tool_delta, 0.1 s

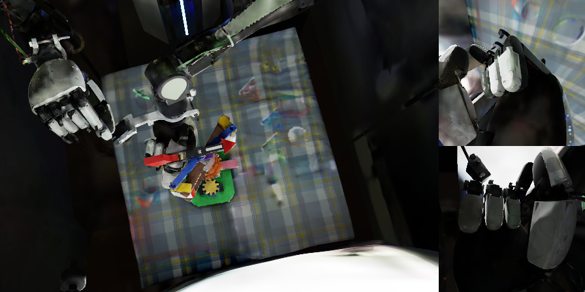R -193 814 190, 89 31 -33, -4 78 63, 4, tips 40 88 68, 40 58 73, 22 77 8, 37 76 -6, 51 75 -20. L -99 969 116, 31 16 -94, -4 99 16, 4, tips 44 -83 64, 42 -51 66, 27 -70 9, 41 -69 -5, 55 -66 -17. Camera 1104, 0 98 20, 100 0 0

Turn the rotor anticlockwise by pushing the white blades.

R500500500500500500498t500501500i500499500 L501502500500500500498t500500500i500500500
